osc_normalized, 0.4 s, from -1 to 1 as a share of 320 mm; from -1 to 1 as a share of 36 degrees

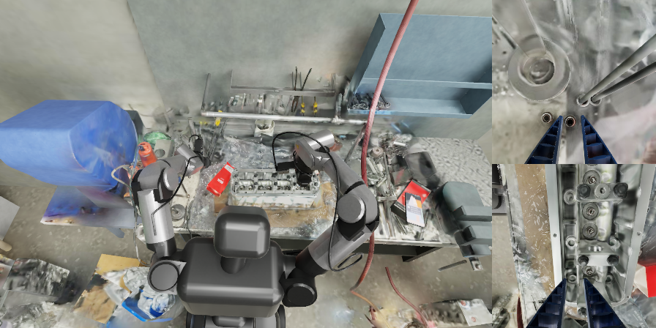R 384 -258 206, 1 0 -100, 100 4 1, 20. L 566 215 19, 50 1 -87, 3 -100 1, 20. Camera -169 -48 1207, 53 2 -85, 5 -100 1

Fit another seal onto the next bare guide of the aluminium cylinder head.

[0.000, 0.001, 0.000, 0.000, 0.000, 0.000, 0.59, -0.001, -0.002, -0.001, -0.002, 0.002, 0.003, 0.66]
